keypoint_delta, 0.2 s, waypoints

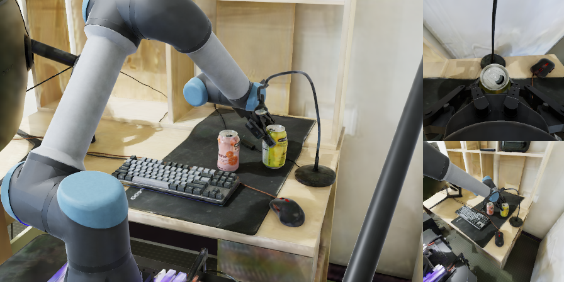R 186 553 1316, 64 72 -27, -39 0 -92, 59. Camera 660, 0 39 92, 100 0 0

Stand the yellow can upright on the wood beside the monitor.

R499473501486499471521500543
